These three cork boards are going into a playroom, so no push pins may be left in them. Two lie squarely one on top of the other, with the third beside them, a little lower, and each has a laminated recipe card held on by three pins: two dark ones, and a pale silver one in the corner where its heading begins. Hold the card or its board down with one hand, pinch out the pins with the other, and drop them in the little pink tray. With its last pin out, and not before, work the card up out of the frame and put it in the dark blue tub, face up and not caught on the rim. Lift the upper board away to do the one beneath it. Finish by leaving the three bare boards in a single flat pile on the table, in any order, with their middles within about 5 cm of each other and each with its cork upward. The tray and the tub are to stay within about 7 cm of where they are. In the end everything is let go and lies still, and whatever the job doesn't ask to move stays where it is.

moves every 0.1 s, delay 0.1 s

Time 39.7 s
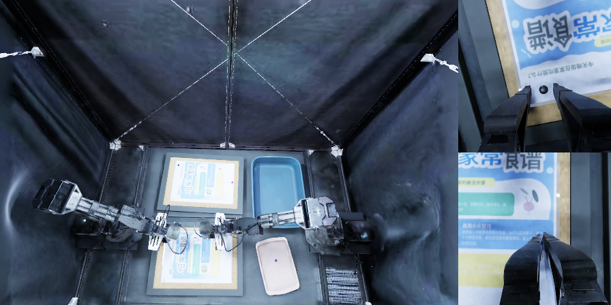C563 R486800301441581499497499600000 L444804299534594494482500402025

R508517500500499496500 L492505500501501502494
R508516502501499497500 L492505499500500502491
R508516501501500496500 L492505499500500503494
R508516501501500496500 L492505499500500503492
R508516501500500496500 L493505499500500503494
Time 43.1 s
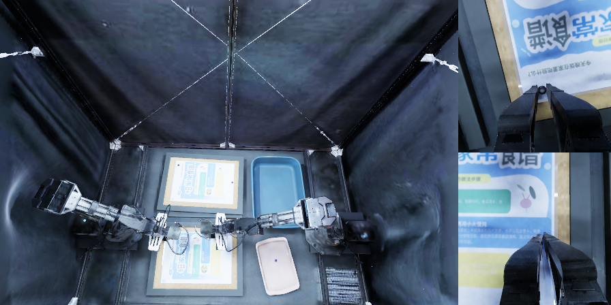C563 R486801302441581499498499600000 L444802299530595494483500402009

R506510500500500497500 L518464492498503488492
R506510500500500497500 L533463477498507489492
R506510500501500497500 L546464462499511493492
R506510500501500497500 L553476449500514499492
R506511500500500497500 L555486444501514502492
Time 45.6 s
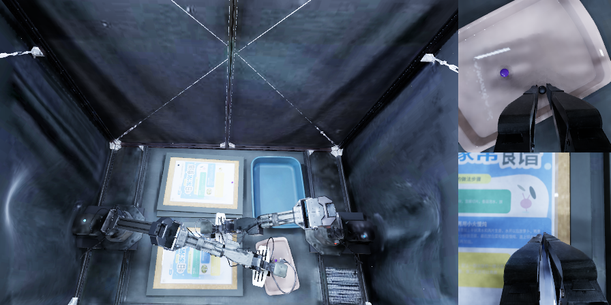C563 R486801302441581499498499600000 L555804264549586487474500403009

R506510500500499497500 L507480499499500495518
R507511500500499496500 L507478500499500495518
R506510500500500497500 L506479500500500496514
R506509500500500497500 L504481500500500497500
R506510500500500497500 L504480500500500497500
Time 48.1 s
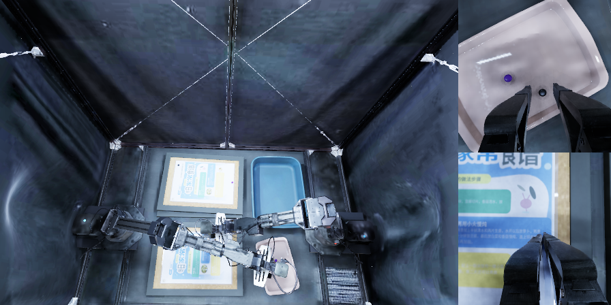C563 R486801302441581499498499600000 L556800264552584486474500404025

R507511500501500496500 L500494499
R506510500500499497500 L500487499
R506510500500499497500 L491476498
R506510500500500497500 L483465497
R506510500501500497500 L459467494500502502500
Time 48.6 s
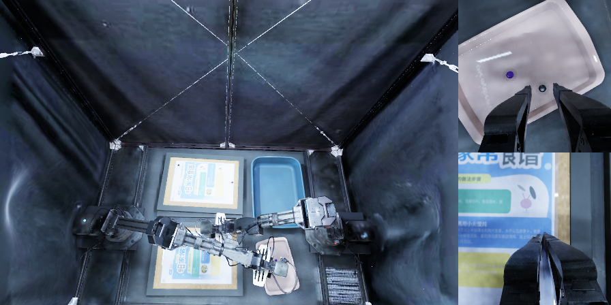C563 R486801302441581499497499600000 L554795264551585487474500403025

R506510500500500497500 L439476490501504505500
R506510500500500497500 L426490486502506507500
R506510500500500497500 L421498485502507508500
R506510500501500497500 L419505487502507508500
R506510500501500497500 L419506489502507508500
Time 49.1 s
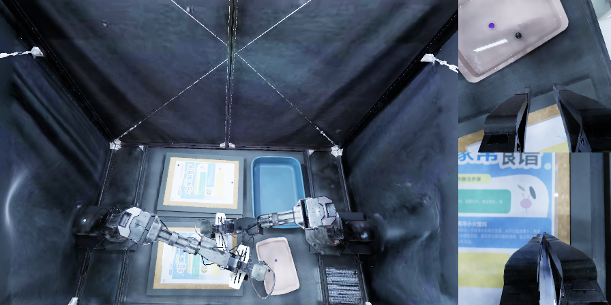C563 R486801302441581499498499600000 L527786262545588485468500405025

R506510500500499497500 L420507490502508507500
R506510500500500497500 L419508490502508506500
R506510500500500497500 L419509490502509505500
R507510500500500496500 L419510490502510504500
R506509500500500497500 L419510491502512503500
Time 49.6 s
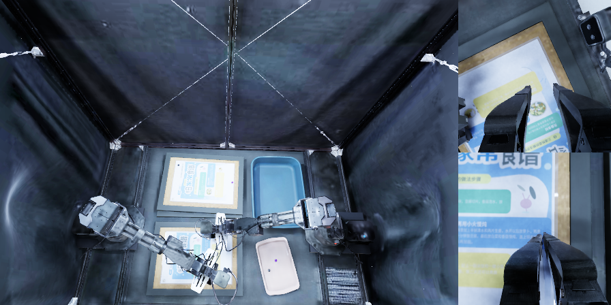C563 R486801302441581499498499600000 L493785258537591482457500410025

R506509500501500497500 L419511491502513503500
R506510500501500497500 L420513491501514502500
R506510500500499497500 L420514492501515502500
R506510500500499497500 L429521494502515503500
R507510500500500496500 L437529495504515505500
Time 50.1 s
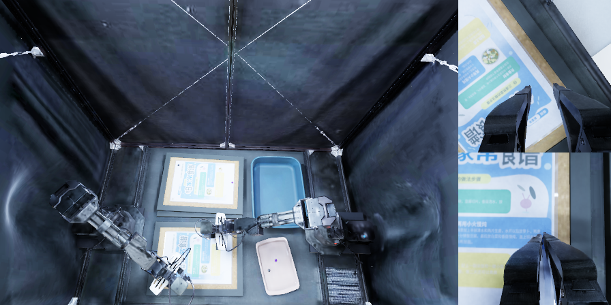C563 R486801302441581499497499600000 L459785254534591474439500420025

R507511500501500496500 L454537498507511507500
R506510500501500497500 L465540499508508509500
R506510500500500497500 L480532502507504507500
R506510499500499497500 L489524503506502506500
R506510499500499497500 L493518503505501505500
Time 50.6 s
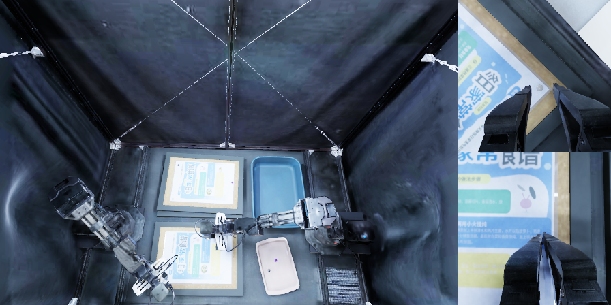C563 R486801302441581499498499600000 L443793252527593474429500429025

R506510500501500497500 L494516503504500504500
R506510500501500497500 L495516503504500504500
R507510500501499496500 L494516503504501504500
R506510500500499497500 L496511502503501503500
R506510500500500497500 L497507501
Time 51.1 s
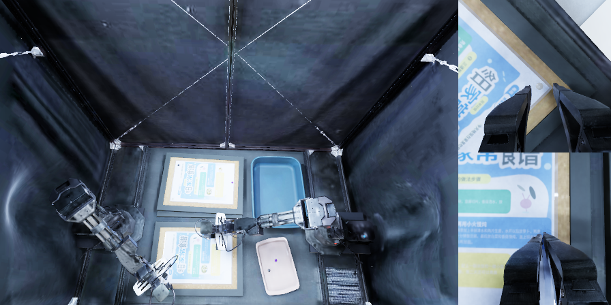C563 R486801302441581499498499600000 L443796253524594476429500429025

R506510500500500497500 L498504501
R506510500501500497500 L499502501
R507510500501500496500
R506510500500499497500
R507512500500499496500
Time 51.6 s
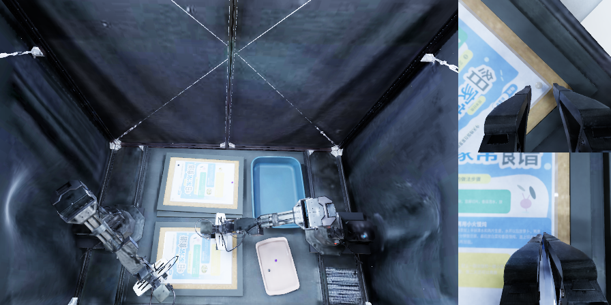C563 R486801302441581499498499600000 L442797253523595477429500430025

R506510501500500497500
R506510500500500497500
R506509500501500497500
R506510500501500497500
R506510500500500497500
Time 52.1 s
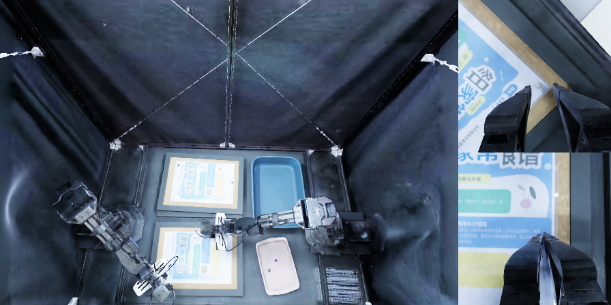C563 R486801302441581499497499600000 L442797253523595477429500430025

R506510499500500497500
R506510500500500497500
R506510500500499497500 L500505501
R507510500501499496500 L499510503
R506510500501500497500 L499513503
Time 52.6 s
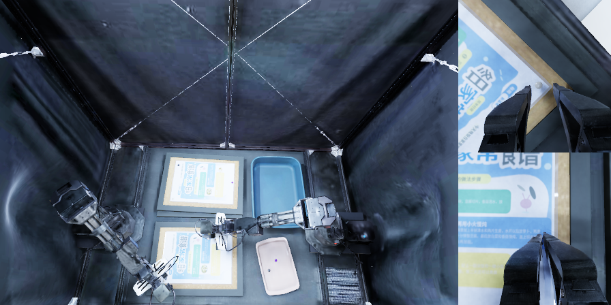C563 R486801302441581499497499600000 L442798253522595477429500430025

R507511500500500496500 L499514503
R506510500500500497500 L501511502
R506510500500500497500 L501508501
R507510500501500496500 L501507503
R506510500501500497500 L501505503
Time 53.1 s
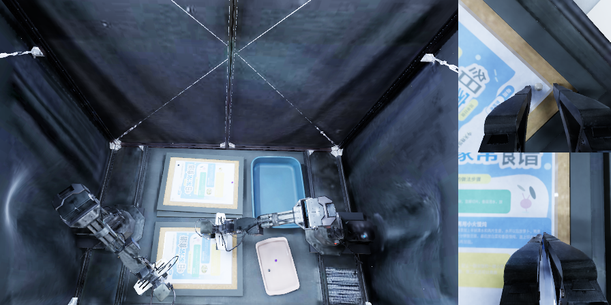C563 R486801302441581499498499600000 L441803254522595477428500430025

R506510500500499497500 L500505504
R506510500500499497500 L500505504
R506510500500500497500 L500505504
R507510500501500496500 L500504504
R507510500501500496500 L500504504500499500495
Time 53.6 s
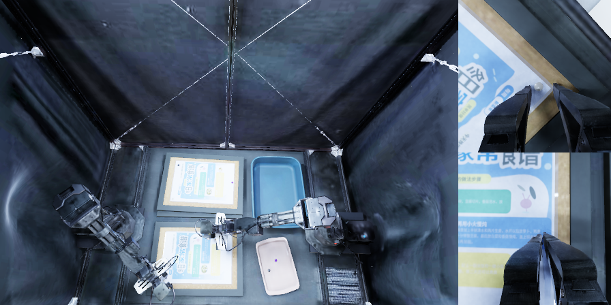C563 R486801302441581499497499600000 L441804254523594476428500430025

R506510500500500497500 L500505504501499501495
R506510500500500497500 L499505504501499501491
R506510499500500497500 L499504503501499501493
R506510500500499497500 L498504503501499501492
R506510500500499497500 L498504502501499501494
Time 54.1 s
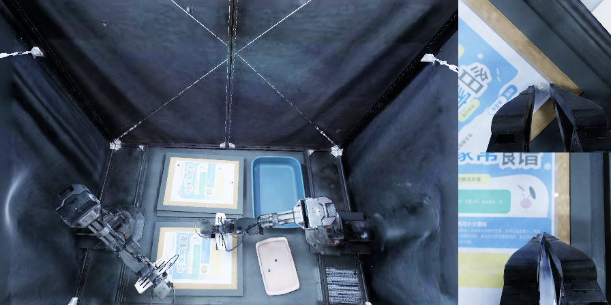C563 R486801302441581499498499600000 L442804255524594476429501430016

R507510500500500496500 L497505501501499501494
R506510500501500497500 L497505500
R506510500501500497500 L496505501501500502495
R506510499501499497500 L496505501500500502495
R506510500500500497500 L496504500500500501489
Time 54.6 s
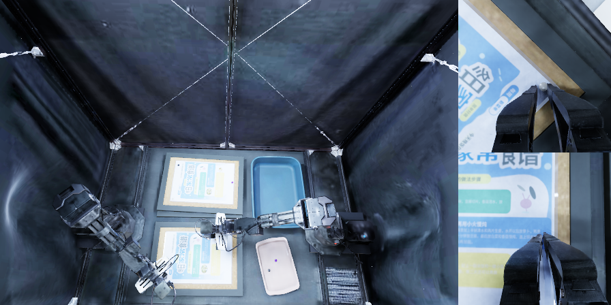C563 R486801302441581499498499600000 L442804255524594477429501430010

R506510500500500497500 L496505501501499501491
R507511500500500496500 L497505502501499501494
R507510500500500496500 L497505502501499501494
R506510500500500497500 L497505502501499501494
R506510500501499497500 L497505502
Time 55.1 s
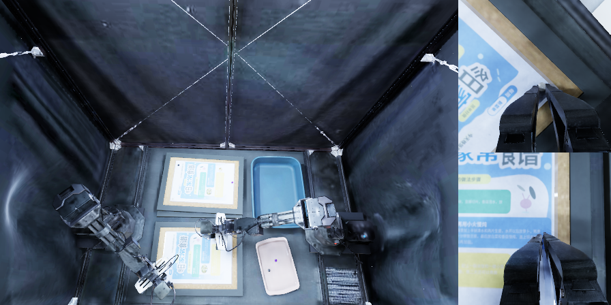C563 R486801302441581499498500600000 L442804255524594476429501430007

R507510500501499496500 L497505502
R506510500501499497500 L497504501
R506510500500500497500 L497505502
R506510500500500497500 L497505502
R507510500501499496500 L497505502
R507510500501499496500 L497504502
R506510500501499497500 L497505502
R506510500500500497500 L497504501
R506510500500500497500 L497504501
R506510500501499497500 L497505502
R506510500501499497500 L499501501
R507510500501499496500 L500498499
R506510500500500497500 L501495498
R506510500500500497500 L502492497
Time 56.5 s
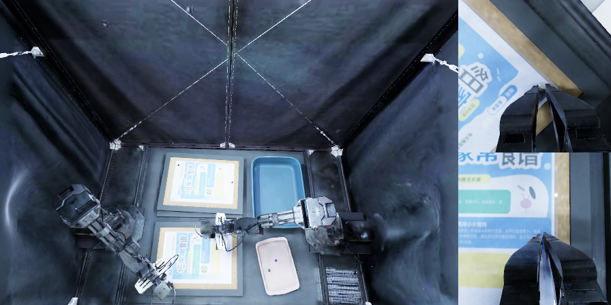C563 R486801302441581499498500600000 L442804255524595477429501429003

R506510499501499497500 L501487496
R506510500501499497500 L502481496
R506510500501499497500 L512469495495499496500
R506510500500500497500 L500500500500500500500
R506510500500500497500 L500500500500500500500
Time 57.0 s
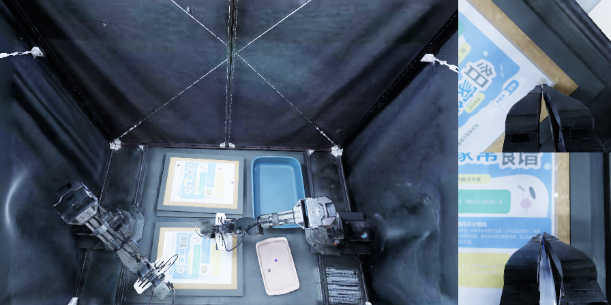C563 R486801302441581499498499600000 L442800255523595478429501429000

R506510500501499497500
R506510500501499497500 L501496498
R507510500500500496500 L502496498
R506510500500500497500 L501496498
R506510500501499497500 L504489493498500499526
R506510499501499497500 L506484490497501498526
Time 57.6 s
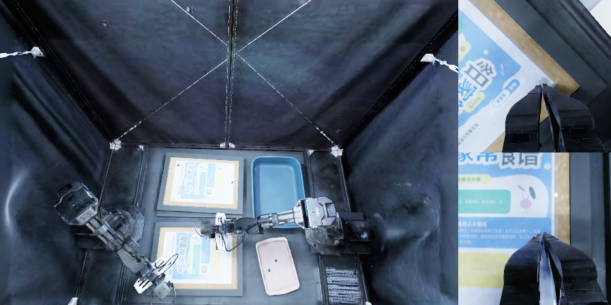C563 R486801302441581499498500600000 L441800256522595479429501429003

R506510500501499497500 L506486491497501498519
R506510500500500497500 L504491493
R506510500500500497500 L503495496
R506510500501499497500 L502497497
R506510500501499497500 L502497497
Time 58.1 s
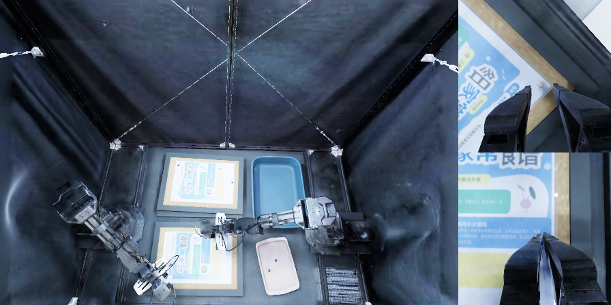C563 R486801302441581499498500600000 L442797254523595477429500430025

R506510500500500497500 L502496497
R507510500500500496500 L502498498
R506510500501499497500 L501498498
R506510500501499497500
R507510500501499496500
R506510500500500497500
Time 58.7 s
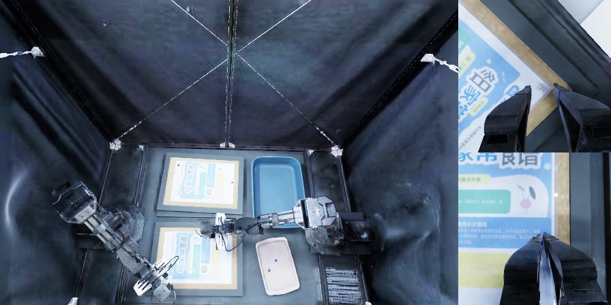C563 R486801302441581499498500600000 L443796253523594476429500430025

R506510500500500497500
R506510500501499497500
R507510500501499496500 L499506502
R506510500501499497500 L498513504
R506510500500500497500 L497519505
R506510500500500497500 L496523507
R506510500501499497500 L496520507
R506510500501499497500 L497516506
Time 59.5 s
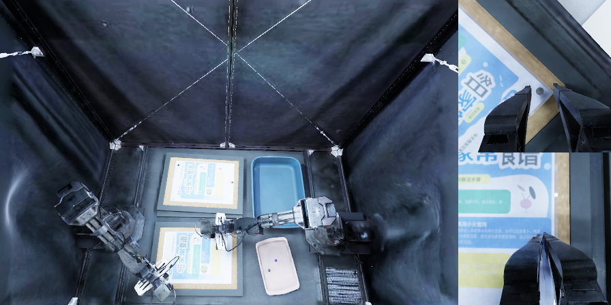C563 R486801302441581499498500600000 L443800252525593474428500430025

R506510500501499497500 L496514507
R506510500501499497500 L495513508
R506510500500500497500 L494513509502500502500
R506510500500500497500 L493513510503500502500
R506510500501499497500 L495511509503500502500
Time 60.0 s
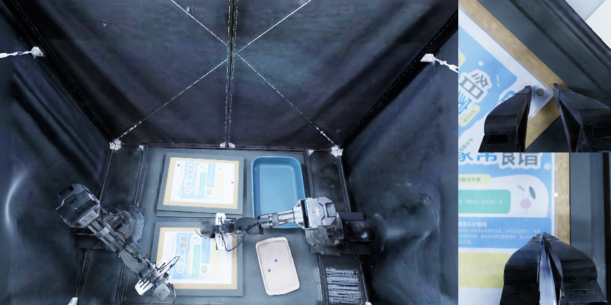C563 R486801302441581499498500600000 L442803253525593474428500431025

R506510500501499497500 L495509507
R506510499501499497500 L496508507
R507510500500500496500 L496508507
R506510500500500497500 L496508507
R507511500501499496500 L496508506
R506510500501499497500 L497506505501499501495
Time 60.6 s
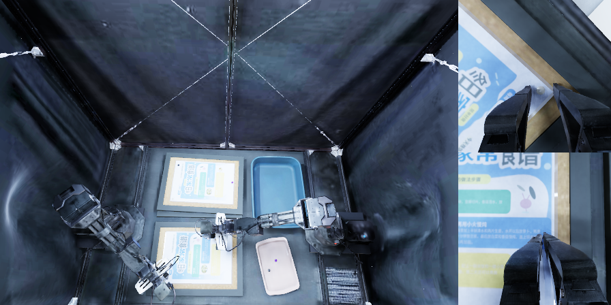C563 R486801302441581499498500600000 L442804253524594475428500431025

R506510500500500497500 L497505505501499501495
R506510500500500497500 L498505504501499501491
R506510499501499497500 L497505503501499502493
R506510499501499497500 L496504503501499502492
R506510500501499497500 L495505503501500502494
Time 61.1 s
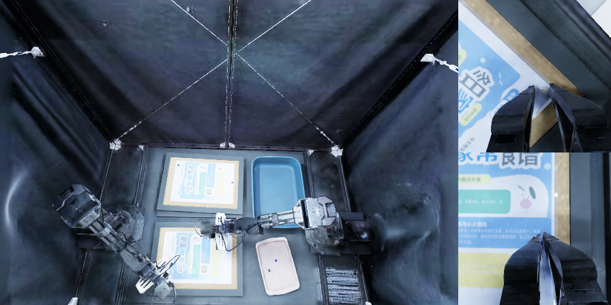C563 R486801302441581499498499600000 L443804254525594475428501430016

R506510500500499497500 L495505502501500502493
R506510500500500497500 L495505502501500502494
R507510499500500496500 L495505502501500502493
R506510500501500497500 L496505503
R506510500500500497500 L497505503502500501491
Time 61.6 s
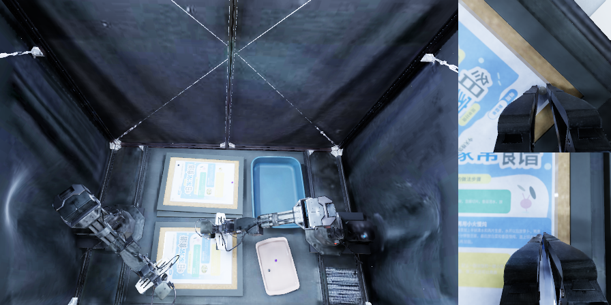C563 R486801302441581499497499600000 L443804254525594475428500430009

R506510500500500497500 L496506503502500501491
R506510499500500497500 L496506503502500501492
R507510499501499496500 L496505503
R506510500501499497500 L496505504
R507511500500500496500 L496505504
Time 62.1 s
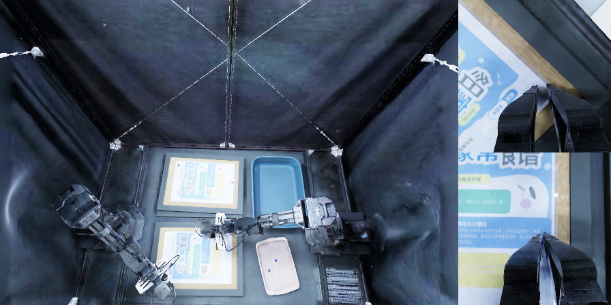C563 R486801302441581499498499600000 L443804254525594475428500430009

R507510499500500496500 L496505503
R506510499500500497500 L496505503
R506510500501500497500 L497505503
R506510500501500497500 L496506504
R507510499500499496500 L496505504
R506510500500499497500 L497505503
R506510499500500497500 L496505503
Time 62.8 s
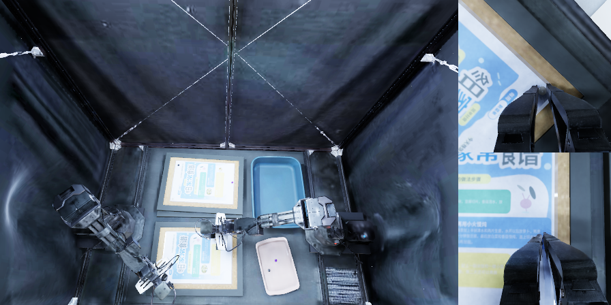C563 R486801302441581499498499600000 L443804254525594475428500430009

R507510500501500496500 L496505503
R507510500500500496500 L497505503
R506510499500499497500 L497505503
R506510500500499497500 L497505503
R506510500501500497500 L497505503
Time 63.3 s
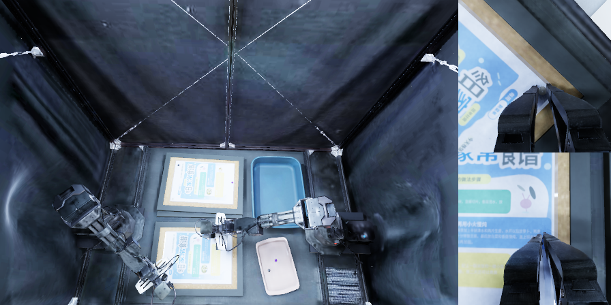C563 R486801302441581499498500600000 L443804254525594475428500430009

R506510500501500497500 L496505503
R507510499501499496500 L496505503
R507510499500499496500 L496505504
R506510499500500497500 L497505503
R506510500500500497500 L497505503
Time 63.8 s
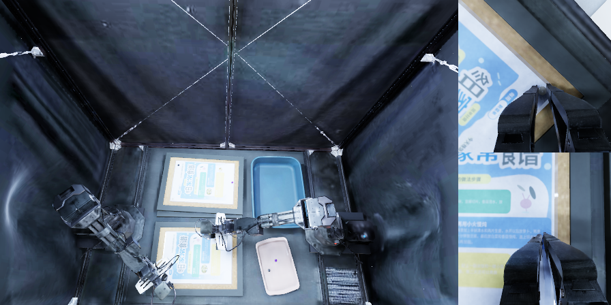C563 R486801302441581499498499600000 L443804254525594475428500430009

R506510500500500497500 L496506504
R507510499501499496500 L499502502
R507510500501500496500 L501499500
R506510500500500497500 L502497499
R506510499500499497500 L502494499
R506510500500500497500 L502488499
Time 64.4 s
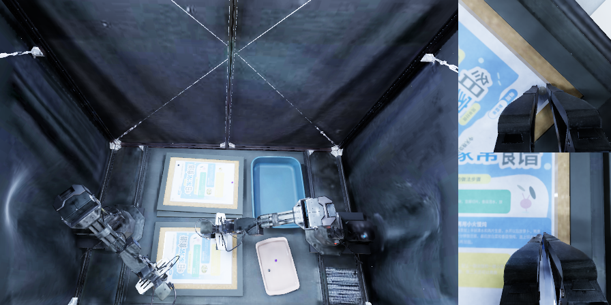C563 R486801302441581499498499600000 L442804254524594476428501430009

R507510499500500496500 L502482499
R507510499501499496500 L511470498496498497492
R507510498501499496500 L521462497493496493492
R506510499501499497500 L545460498492490492492
R507510499500500496500 L564463498493486493492
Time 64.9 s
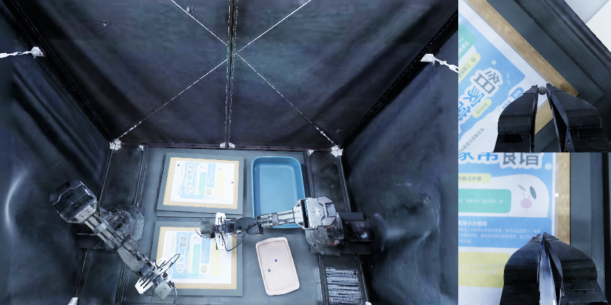C563 R486801302441580499498499600000 L446795254526593475430500428009

R507510499500500496500 L577475500496484496492
R507510499500500496500 L581487502499485498492
R506510499500500497500 L583493501499487498492
R506510499500499497500 L583494501499488498492
R507510499500499496500 L584493501498490497492
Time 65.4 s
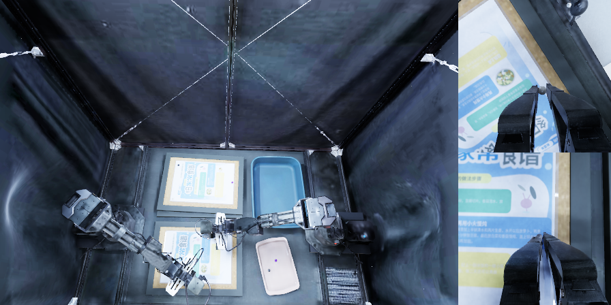C563 R486801302441580499498499600000 L478789255535591479448500415009

R507510499500500496500 L584493502498490496492
R506510499501500497500 L585492502497491494492
R506510499501499497500 L585492502497492493492
R507510498501499496500 L585490501497493492492
R507510499500499496500 L585489502496493491492
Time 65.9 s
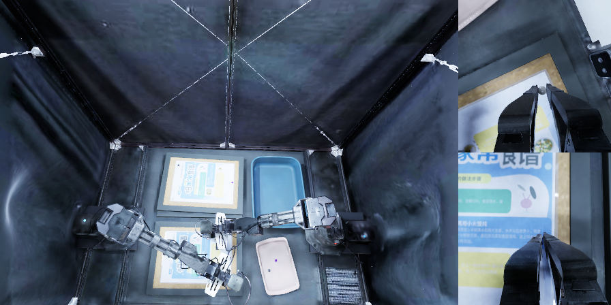C563 R486801302441580499498499600000 L513790255541589482460500408009

R506510500500500497500 L585487502496494489492
R506510498500499497500 L584486503496494488492
R507510499500499496500 L576492503496495489492
R507510499500500496500 L567497502497496490492
R506510499501500497500 L551505503497497493492
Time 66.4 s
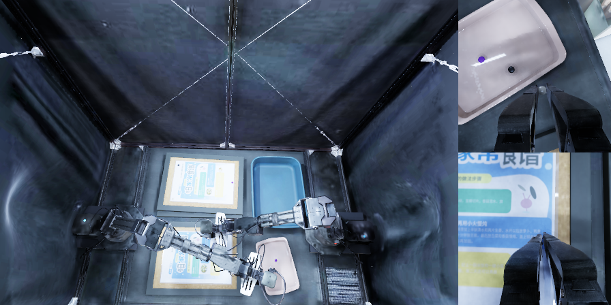C563 R486801302441580499498500600000 L546793255552583482468500405009

R506510499501500497500 L538507501498499494492
R507510499501499496500 L524502501499499495492
R506510499500499497500 L514497501499500496492
R506510499500499497500 L509490501499500496492
R507510498500499496500 L508486500499500495492
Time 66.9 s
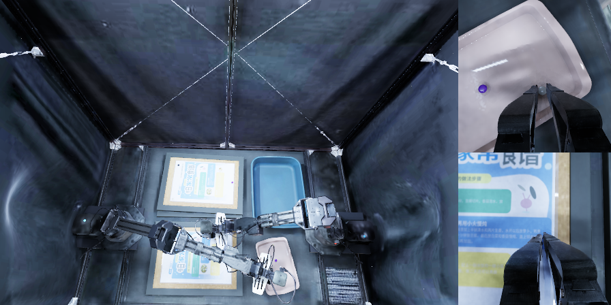C563 R486801302441580499498499600000 L556803256554582483469500405009

R507510499501500497500 L508482500499500495518
R506510499501500497500 L507482501499499496518
R507510498501499496500 L506482501499499497514
R507510499500499496500 L505483501499500497500
R506510499500499497500 L506481501499500497500
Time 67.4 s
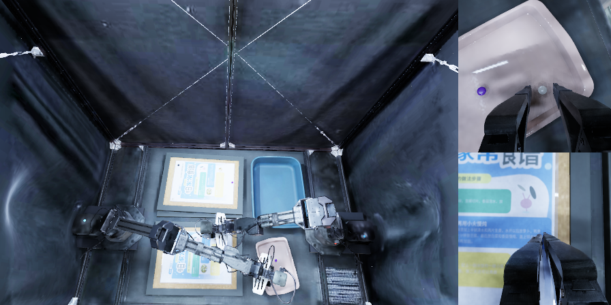C563 R486801302441580499498499600000 L557804256555582482469500405025

R506510499500499497500 L506480501498499496500
R507510499500500496500 L506481501499500496500
R507510499501500496500 L505483500499500497500
R506510499501499497500 L503484501
R506510499501499497500 L503486500
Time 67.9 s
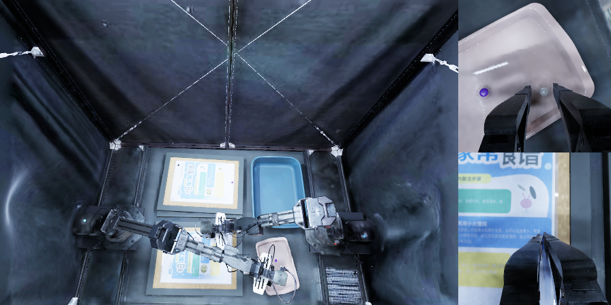C563 R486801302441581499498499600000 L558803256556581482470500405025

R507510499500499496500 L502490499
R507510499500499496500 L501495500
R506510499500500497500
R506510499501500497500
R506510499501499497500
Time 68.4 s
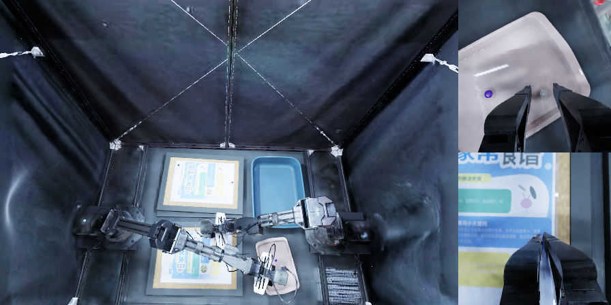C563 R486801302441581499498500600000 L558800256557580482469500405025

R506510499501499497500
R506510499500500497500
R507510499500500496500
R507510499500499496500
R506510499500499497500
R506510498500499497500
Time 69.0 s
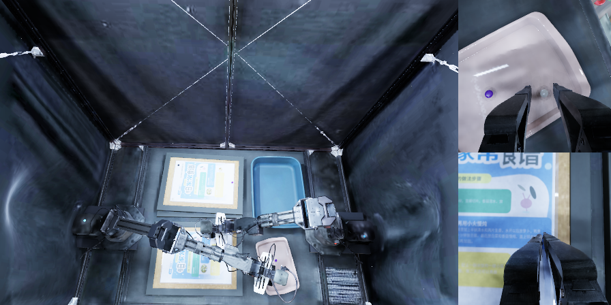C563 R486801302441581499498499600000 L558800256557580482470500405025

R506510499501500497500
R506510499501500497500
R507510499501499496500
R506510499500499497500
R506510499500499497500
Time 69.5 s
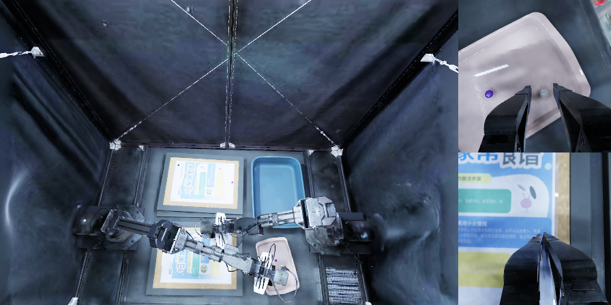C563 R486801302441581499498499600000 L558800256557580482470500405025

R507510499500500496500
R506510499500500497500
R506510499500500497500
R504501499501499496500 L501496501
R501491500501499496500 L501491501
R505476506500501493500 L493479502500497500539
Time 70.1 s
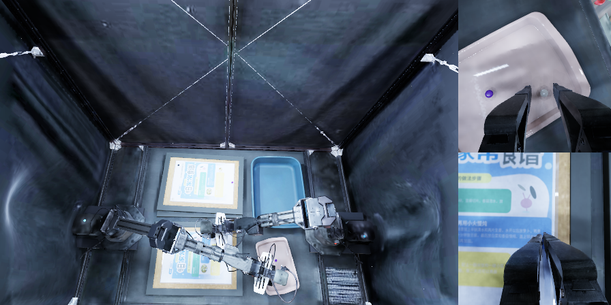C563 R487801302442581499497499600000 L558799256557580482469500405025

R509462511500502490500 L485469501499495501539
R515459524500505481500 L462470500499492504526
R519461533500507473500 L441477498500491508507
R518483532500508472500 L427490494502492510500
R515506527500507473500 L421499494503494510500
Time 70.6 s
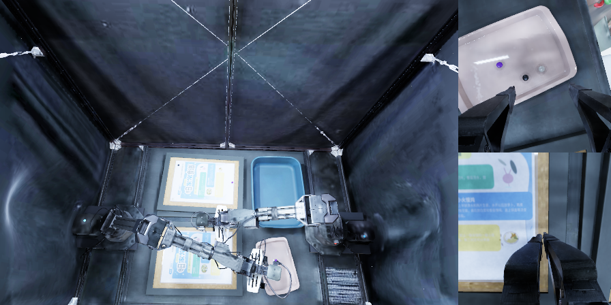C563 R495794309471596501502500600000 L546787259555582487481497402063

R507509515500504484500 L420507496504495510500
R499499506500502494500 L420508498504495509500
R494491502 L420510500504495508500
R494491500 L419511500504496507500
R493490500501500503500 L421513500504498506500
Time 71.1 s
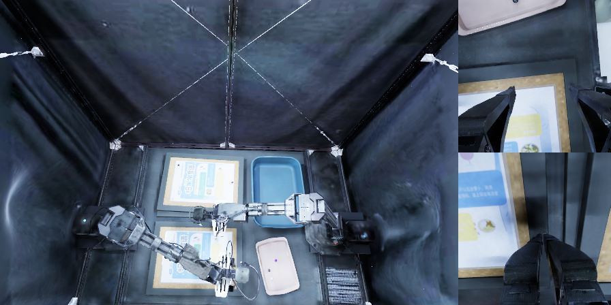C563 R499798314492600501506500600000 L512785258546588494492498400063

R493490501501500503500 L423516500504499505500
R494492500 L434527501506499506500
R496493499 L444536501507499507500
R498495500 L459542503508499508500
R499496500 L470543503507499508500
